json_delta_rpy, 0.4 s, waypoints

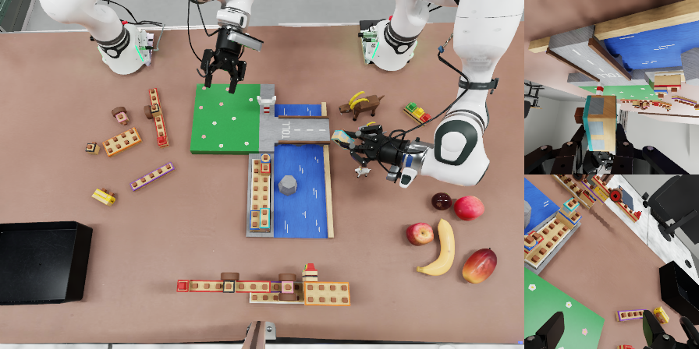R 294 -108 233, 82 -25 -52, 21 -71 67, 84. L 436 278 174, -47 -79 -40, 88 -46 -11, 32. Camera 855 34 1047, -33 -1 -94, 0 100 -2

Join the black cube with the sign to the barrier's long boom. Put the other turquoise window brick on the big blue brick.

{"right": {"position": {"x": 1.2, "y": 55.2, "z": -9.2}, "rotation": {"roll": -5.1, "pitch": -7.9, "yaw": 2.6}}, "left": {"position": {"x": 3.3, "y": -73.8, "z": 34.8}, "rotation": {"roll": -7.4, "pitch": 3.3, "yaw": 2.8}, "grip": 0.00}}
